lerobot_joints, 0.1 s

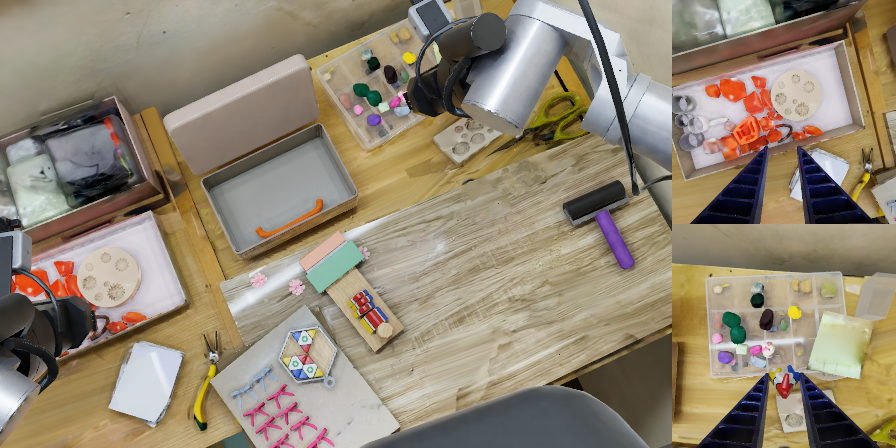R joints -60 -56 56 -85 -60 62 -56, 513 -234 67, 42 8 -90, 19 -98 0, 32. L joints -36 86 -42 -122 66 63 47, 367 303 112, 34 -6 -94, -17 -99 0, 30. Camera 181 19 957, 21 -7 -97, -32 -95 0
{"right_j1.pos": -60.1, "right_j2.pos": -55.6, "right_j3.pos": 55.9, "right_j4.pos": -85.2, "right_j5.pos": -60.3, "right_j6.pos": 62.4, "right_j7.pos": -55.7, "right_grip.pos": 31, "left_j1.pos": -36.4, "left_j2.pos": 86.1, "left_j3.pos": -41.8, "left_j4.pos": -122.1, "left_j5.pos": 65.9, "left_j6.pos": 63.2, "left_j7.pos": 47.3, "left_grip.pos": 29}

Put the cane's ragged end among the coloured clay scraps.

{"right_j1.pos": -62.2, "right_j2.pos": -49.5, "right_j3.pos": 56.1, "right_j4.pos": -71.9, "right_j5.pos": -61.3, "right_j6.pos": 59.0, "right_j7.pos": -62.2, "right_grip.pos": 26, "left_j1.pos": -36.4, "left_j2.pos": 86.1, "left_j3.pos": -41.8, "left_j4.pos": -122.1, "left_j5.pos": 65.9, "left_j6.pos": 63.2, "left_j7.pos": 47.3, "left_grip.pos": 29}
